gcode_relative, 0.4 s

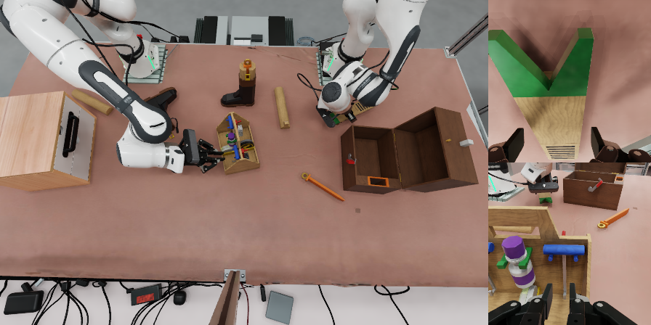R 539 -66 139, -20 82 -54, 97 24 0, 24. L 255 525 33, -28 55 -78, -89 -45 1, 78. Camera 836 32 936, -32 -1 -95, -2 100 0

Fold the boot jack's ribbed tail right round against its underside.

T1 G91 G1 X0.0 Y0.0 Z0.0 A0.0 B0.0 C0.0 S24.1
T2 G91 G1 X-3.1 Y6.8 Z-9.2 A0.0 B0.0 C0.0 S77.1
